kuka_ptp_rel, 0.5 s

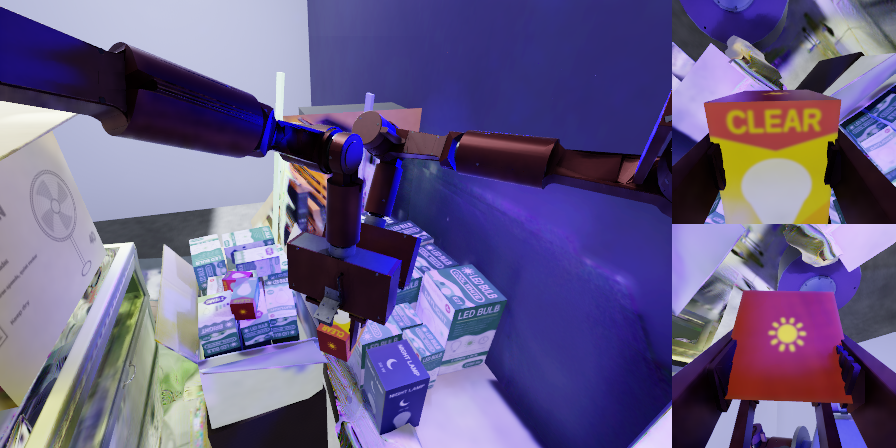R joints -132 -100 144 -51 -5 -94 -104, 534 -26 367, -48 26 -84, -48 -88 0, 42. L joints 136 -107 -119 -57 16 -71 -8, 495 -5 363, -7 3 -100, 48 88 0, 43. Base. Camera 136 -1 781, 86 0 -51, 0 -100 0

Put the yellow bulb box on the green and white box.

R: PTP_REL {A1 -0.02, A2 0.00, A3 0.00, A4 0.02, A5 0.00, A6 -0.06, A7 0.00}
R: GRIP(39.9)
L: GRIP(68.2)
